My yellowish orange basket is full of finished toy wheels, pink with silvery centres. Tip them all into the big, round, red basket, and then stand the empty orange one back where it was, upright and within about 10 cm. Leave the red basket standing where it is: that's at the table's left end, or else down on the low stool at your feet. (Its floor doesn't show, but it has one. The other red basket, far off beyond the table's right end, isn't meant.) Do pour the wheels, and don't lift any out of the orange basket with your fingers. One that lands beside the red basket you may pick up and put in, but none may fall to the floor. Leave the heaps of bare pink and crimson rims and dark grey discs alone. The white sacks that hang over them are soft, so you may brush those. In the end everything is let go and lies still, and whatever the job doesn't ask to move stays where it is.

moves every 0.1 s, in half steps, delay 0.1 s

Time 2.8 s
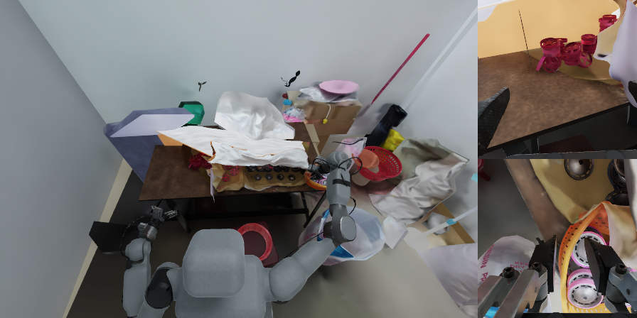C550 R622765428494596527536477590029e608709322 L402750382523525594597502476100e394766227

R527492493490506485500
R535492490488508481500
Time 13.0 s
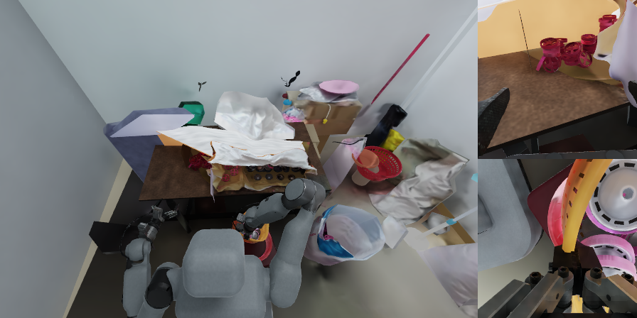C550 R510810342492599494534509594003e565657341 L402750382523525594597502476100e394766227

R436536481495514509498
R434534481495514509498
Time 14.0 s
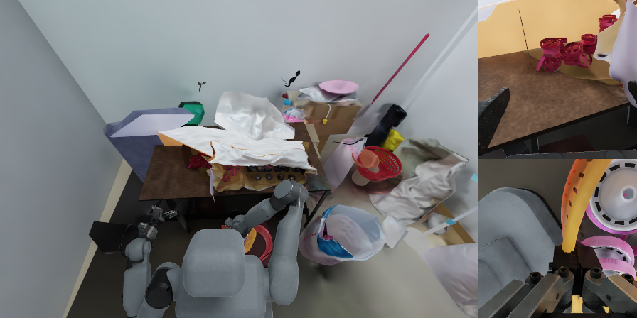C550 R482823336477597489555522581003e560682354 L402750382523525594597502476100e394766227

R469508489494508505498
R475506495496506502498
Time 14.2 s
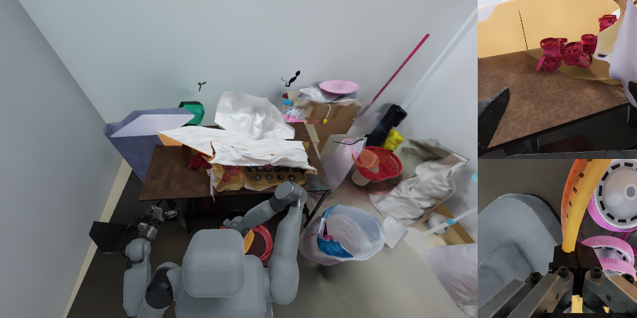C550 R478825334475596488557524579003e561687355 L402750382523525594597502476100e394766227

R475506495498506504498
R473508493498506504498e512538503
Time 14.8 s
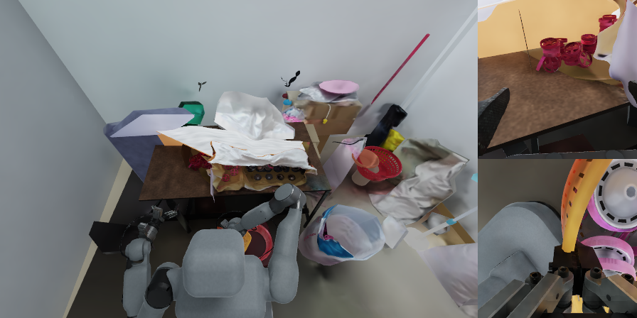C550 R473826333473595488560527575003e562694356 L402750382523525594597502476100e394766227

R481504494498504502498
R485502493e508522499
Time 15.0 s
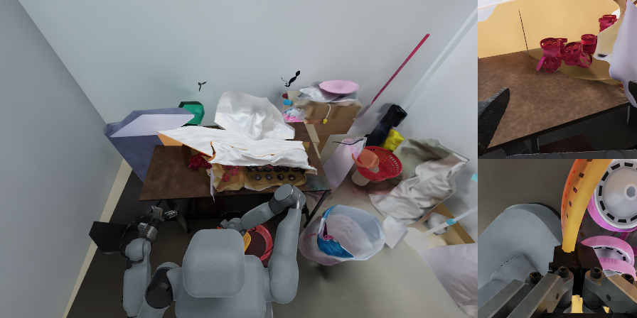C550 R472827333472595488561527574003e562695356 L402750382523525594597502476100e394766227

R492500497e512518499
R496500496
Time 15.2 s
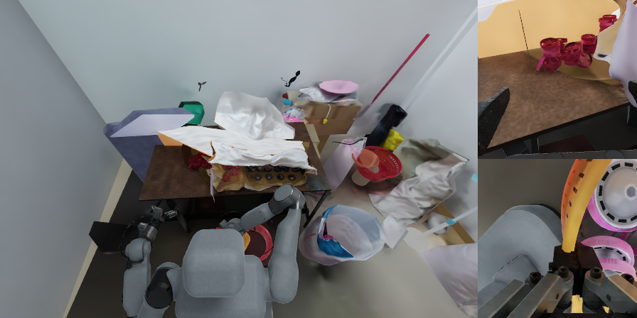C550 R471827333472595488561527574003e562697356 L402750382523525594597502476100e394766227

R496500498
R496500498
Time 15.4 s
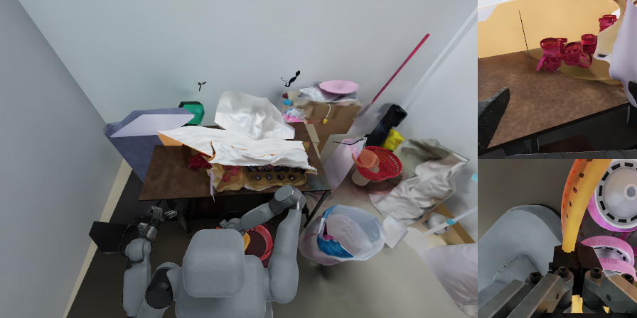C550 R470827333472595488561528574003e563697356 L402750382523525594597502476100e394766227

R496500498
hold
hold
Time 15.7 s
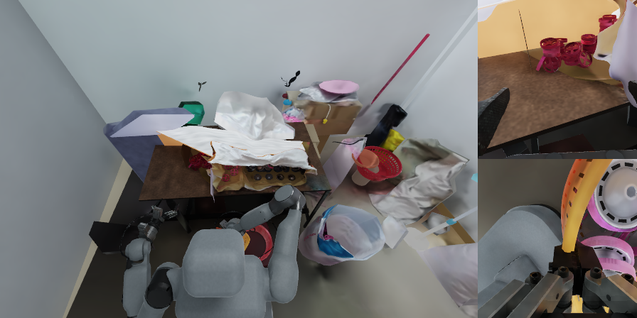C550 R470827333472595488561528574003e563698356 L402750382523525594597502476100e394766227

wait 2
R505484506495508515498
R509468511493514529498
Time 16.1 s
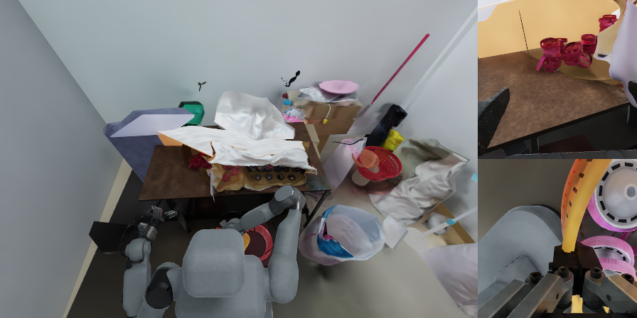C550 R470827333472595488561528574003e563698356 L402750382523525594597502476100e394766227

R528466519491514533498
R533466523491514533498
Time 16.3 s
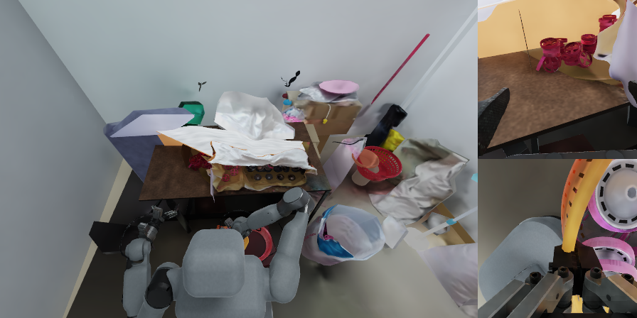C550 R470824335461591487562536570003e572698352 L402750382523525594597502476100e394766227

R537472528495514529498
R535478525497512524498e582516439
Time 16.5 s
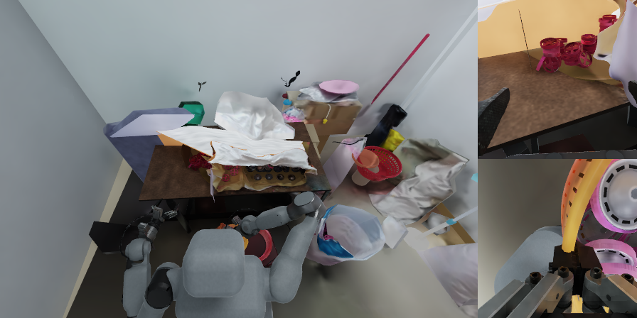C550 R474819337446583487559548565003e586699344 L402750382523525594597502476100e394766227

R535482523497510524498e574520440
R534484521497510524498
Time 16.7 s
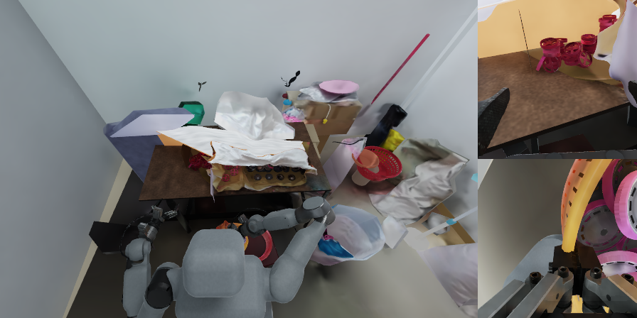C550 R477817340438578488556554563003e594700338 L402750382523525594597502476100e394766227

R536488520497512524498
R540492518497512524498
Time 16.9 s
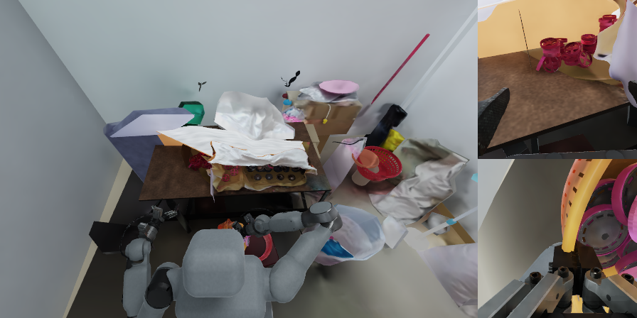C550 R480815342431571489553560560003e600702332 L402750382523525594597502476100e394766227

R544496516499512524498
R544496516499512524498
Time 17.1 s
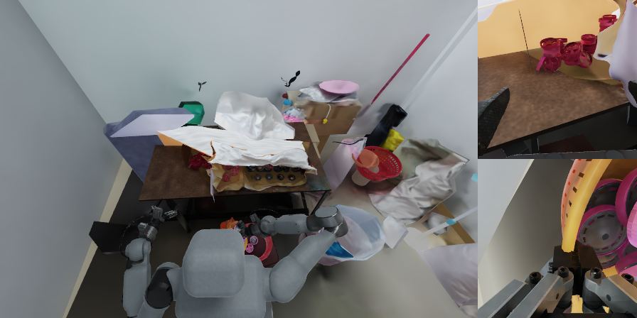C550 R484813344424564492549565558003e605703327 L402750382523525594597502476100e394766227

R546500513499510524498
R548502513499510524498e529532455
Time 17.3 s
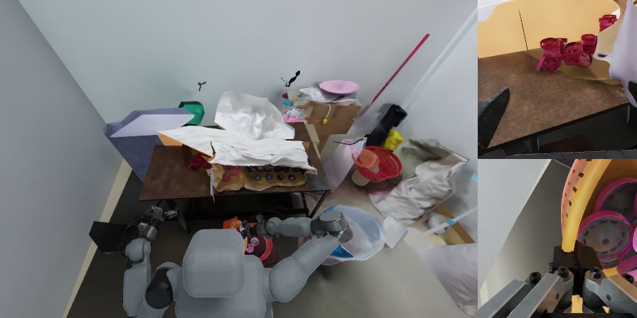C550 R488812345418556495544570556003e608705322 L402750382523525594597502476100e394766227

R549506511499512524498e526536457
R547506509501512526498
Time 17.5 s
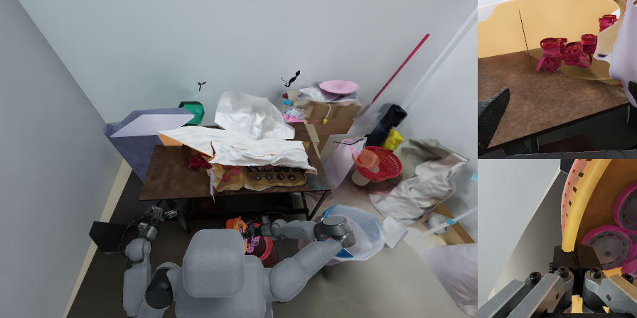C550 R492812346414551496541573555003e611707319 L402750382523525594597502476100e394766227

R549504507500510524498
R551502505500510524498
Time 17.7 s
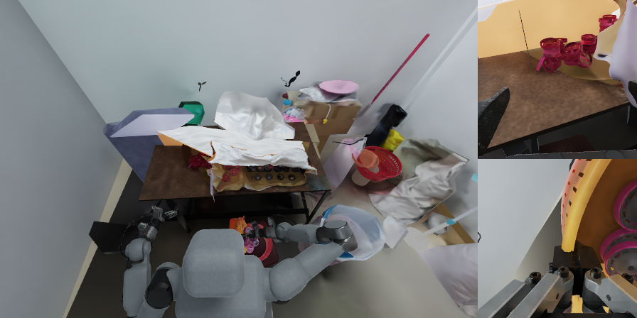C550 R497812347408539501534578553003e613711315 L402750382523525594597502476100e394766227

R551498505502512524498
R550502501502512524498
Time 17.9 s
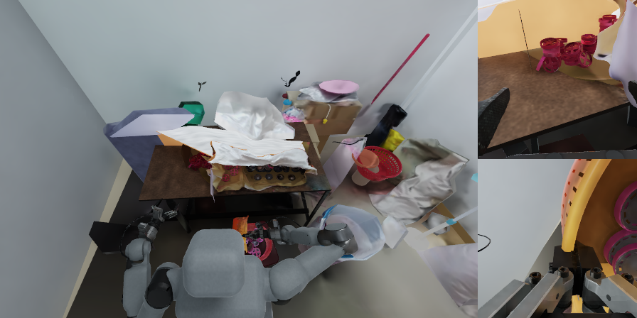C550 R502811348405530505528580553003e613714313 L402750382523525594597502476100e394766227

R550504499500510524498
R552506497502510522498e500542480
